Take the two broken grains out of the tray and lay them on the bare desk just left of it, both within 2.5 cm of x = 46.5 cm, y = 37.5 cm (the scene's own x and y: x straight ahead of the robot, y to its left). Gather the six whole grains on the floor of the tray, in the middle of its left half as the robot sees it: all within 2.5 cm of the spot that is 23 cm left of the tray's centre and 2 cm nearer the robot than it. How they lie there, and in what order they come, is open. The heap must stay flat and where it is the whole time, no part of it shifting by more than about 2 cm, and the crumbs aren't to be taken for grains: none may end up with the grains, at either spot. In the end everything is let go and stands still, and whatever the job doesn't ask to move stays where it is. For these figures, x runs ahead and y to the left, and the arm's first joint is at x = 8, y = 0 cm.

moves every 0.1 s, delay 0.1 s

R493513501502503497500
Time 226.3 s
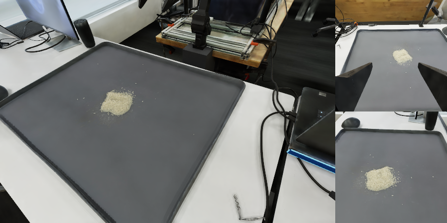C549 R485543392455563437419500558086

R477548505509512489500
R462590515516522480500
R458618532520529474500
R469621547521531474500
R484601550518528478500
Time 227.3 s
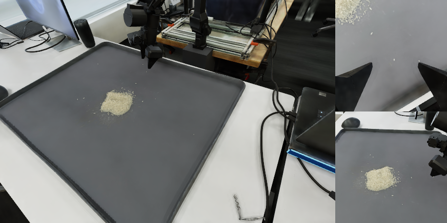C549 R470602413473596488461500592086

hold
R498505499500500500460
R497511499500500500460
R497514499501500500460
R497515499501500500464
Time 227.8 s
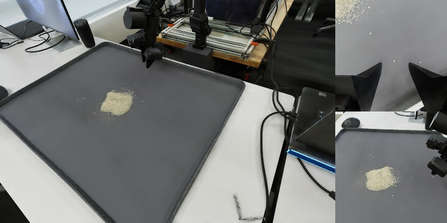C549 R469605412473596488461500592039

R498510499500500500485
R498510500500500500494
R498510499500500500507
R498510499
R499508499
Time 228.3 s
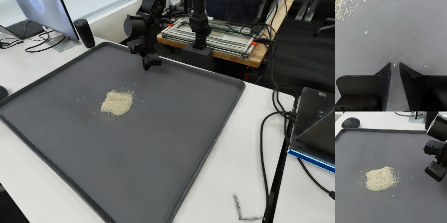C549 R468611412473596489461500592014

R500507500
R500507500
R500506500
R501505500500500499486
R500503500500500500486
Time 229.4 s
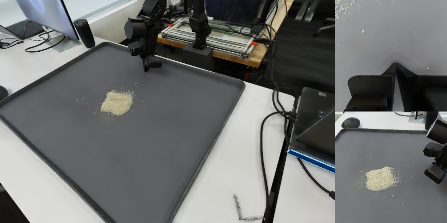C549 R468613412472595489461499592000

R508488503
R507487503
R507487503
R505491502
R503497501
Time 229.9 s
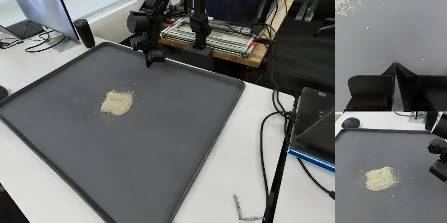C549 R471607414473596489460500592000

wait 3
R501499496500498500500
R503497482500494500500
R508496463499487501500
R515494444498480502500
R525494430497474502500
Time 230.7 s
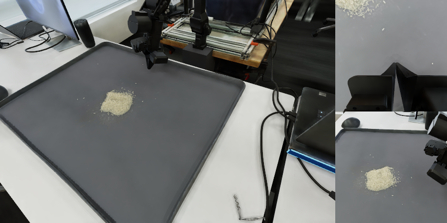C549 R474606404474595485450500587000

R538494420497470502500
R552494415496467503500
R568495413496465503500
R581496417496465502500
R592497425495465502500
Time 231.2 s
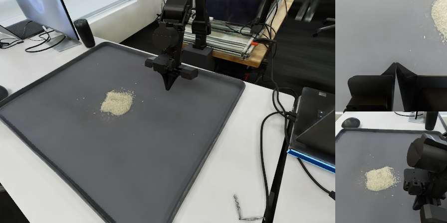C549 R498604364483593467412501548000

R599499437495466502500
R601500450496468502500
R594501463496472501500
R582501476496477501500
R563501486497483500500
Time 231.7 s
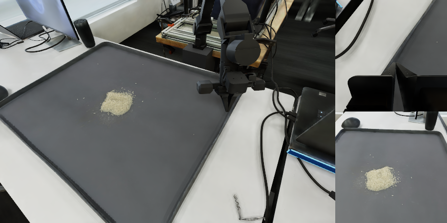C549 R545604338502590456400500495000

R538501492499489500500
R514501497500496500500
R503501500
hold
hold
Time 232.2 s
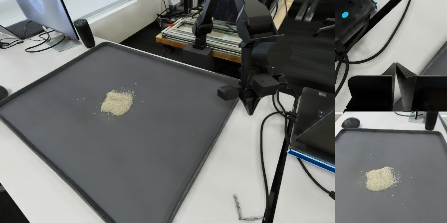C549 R559605335508589455402500482000

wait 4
R500505496
R502510494
R502513493
R502512493
R501512493
R500510495
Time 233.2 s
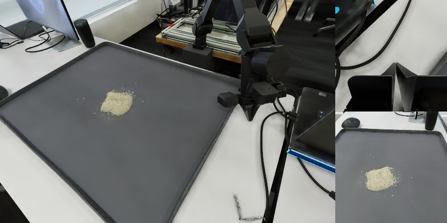C549 R559610333508589456402500483000

R501507497
R500504498
R500503500500500500514
R501501500499499500514
R500500500500500500513
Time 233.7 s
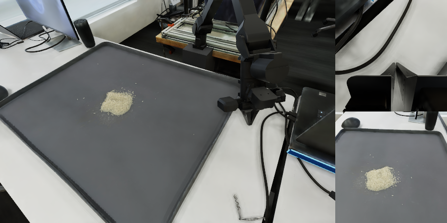C549 R559613332508589455402500482008

hold
hold
hold
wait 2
R500494503
R499489505
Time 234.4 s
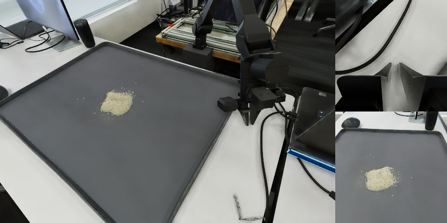C549 R559613332508589455402500483013

R500486505
R499485505
R499485506
R499485506
R500486506
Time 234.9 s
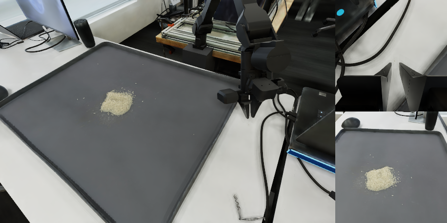C549 R559606335508589456402500483013

R501491503
R500497500
hold
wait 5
R493500500500502500500
R475502501502509499500
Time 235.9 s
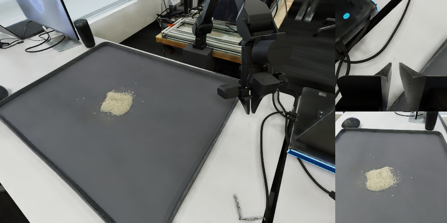C549 R558603336508589455401500483013

R449504504505520496500
R424505509508531494500
R407506518510539493500
R397505528510544492500
R393506541510549491500
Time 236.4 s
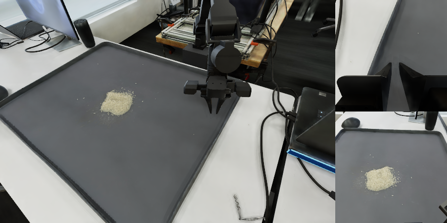C549 R526605341496594465405507529013

R394506554510552491500
R400505563510553491500
R411503569508551491500
R425501571507548492500
R440500568507543493500
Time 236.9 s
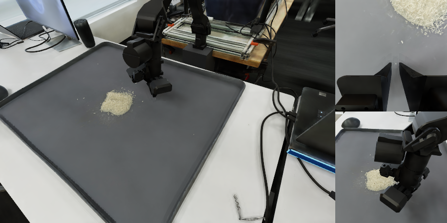C549 R477608369490599489465507593013

R456499559506536495500
R470500546504527496500
R483500528502516498500
R495500511501506499500
R500499502
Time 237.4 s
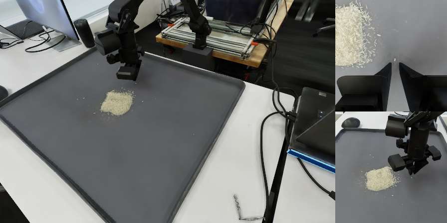C549 R459607392495600501513499599013

hold
hold
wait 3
R498505500
R496510500
R495512501
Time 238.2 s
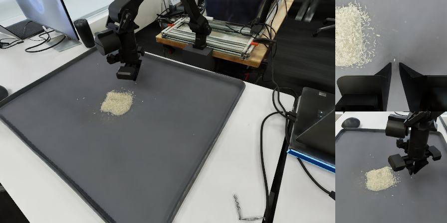C549 R459608392495600501513499599013

R497508501
R499506500
R499507500
R500507500
R500506500
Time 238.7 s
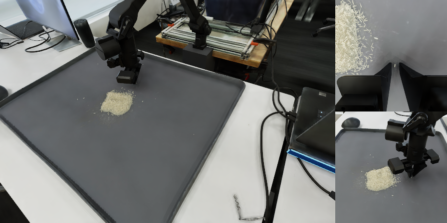C549 R458612392495600501513499599013

R500503500499500500487
R500501500499500500487
hold
hold
hold
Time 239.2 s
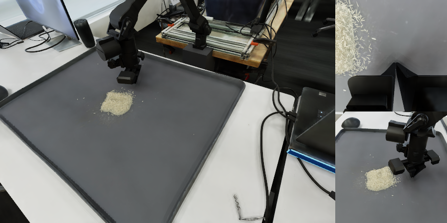C549 R458613393494600501514499599000

hold
R502495499
R504490499
R505486499
R504485499
R504488499
R502493499
hold
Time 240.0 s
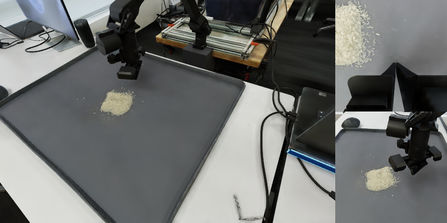C549 R460607392494600501513500599000

hold
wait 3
R502500493500496501500
R509499472499485503500
R520500445499471505500
R534500425498460507500
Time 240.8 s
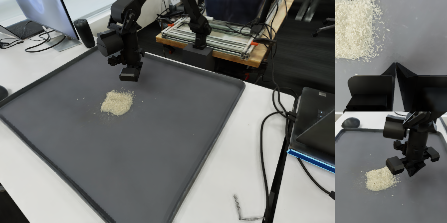C549 R462607385492600499500501600000

R548500416497454508500
R558501418497453508500
R563500426497456508500
R556500443498465507500
R537499466498478505500
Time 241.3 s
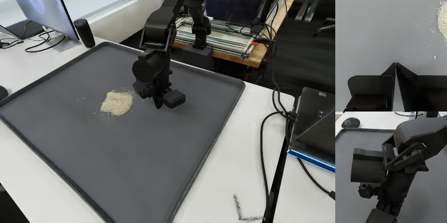C549 R488607347486598484431502572000

R515501486499491502500
R502501498
hold
hold
hold
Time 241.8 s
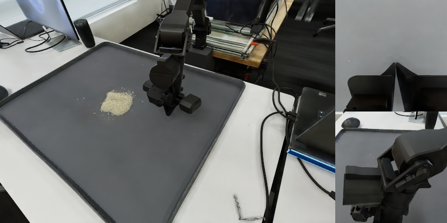C549 R495607341486597481422501562000

hold
R498503498
R497507496
R497508496
R496507496
R498507497
R500507499
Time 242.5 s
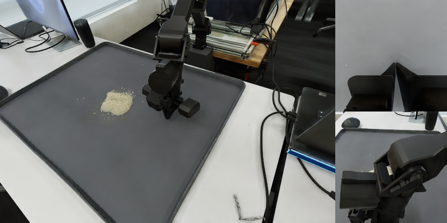C549 R493610339486597482422501562000

R500504500500500500514
R500501500500500500514
R501500499500500500512
hold
hold
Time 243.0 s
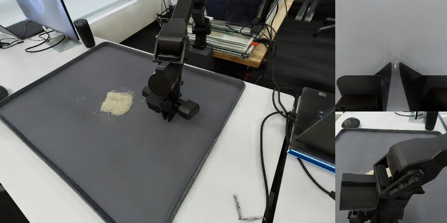C549 R493612339486597481422501562013

hold
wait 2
R501495503
R503490506
R504485505
R503487505
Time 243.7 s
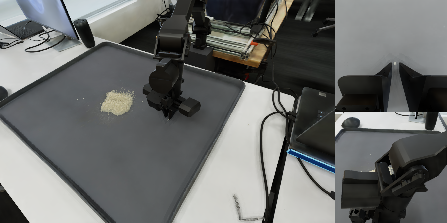C549 R494609340486597482422501562012

R502493502
R501498501
hold
hold
hold
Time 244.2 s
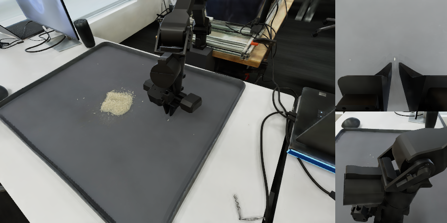C549 R495607341486597482422500562012

hold
R491499504
R468499517502500500500
R440500536505501499500
R421500554507501498500
R416499568506501497500
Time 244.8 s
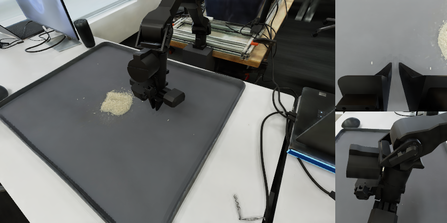C549 R479607351486598486423499563012

R422497575505500496500
R434499575504500496500
R452499563503500496500
R472499541
R490500516
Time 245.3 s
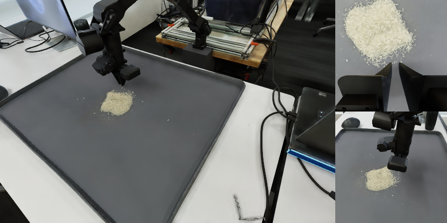C549 R446605384493599492423499564012

R499500502
hold
hold
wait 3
R500506499
R498511498
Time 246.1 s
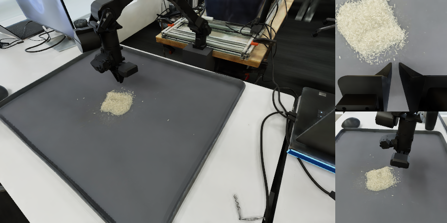C549 R445605386493599492423500564012

R498514498
R499514498
R499510498
R499508500
R500508500
